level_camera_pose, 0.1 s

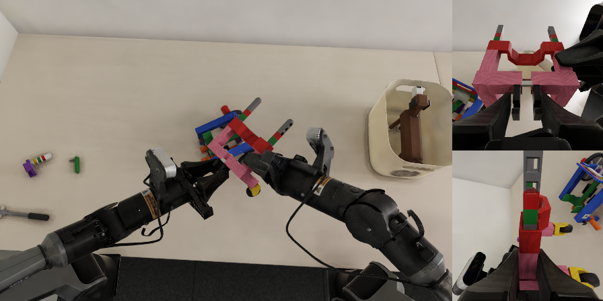R 54 570 204, -71 47 52, 48 87 -12, 17. L -15 609 202, 83 20 52, 55 -41 -73, 31. Camera 878, 0 93 37, 100 0 0
R514643301429547552548587488017 L496652301583520552555459427031

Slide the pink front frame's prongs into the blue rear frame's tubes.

R514643301429547553548587488000 L496652300583520552555459427000
